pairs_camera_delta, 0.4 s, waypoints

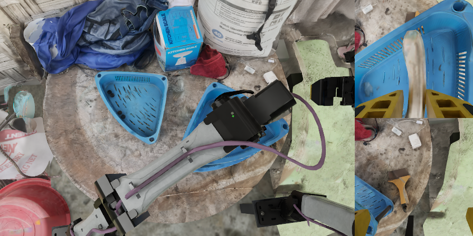R 389 -68 613, -9 -15 98, 99 -6 9, 94. L 175 10 631, 33 -1 95, 47 87 -16, 21. Camera 832, 7 -33 -94

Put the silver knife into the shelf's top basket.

R: position x=+0 y=+0 z=+0 | L: position x=+0 y=+18 z=+46 rotation rx=-0.2 ry=-0.5 rz=+0.1 grip=-21
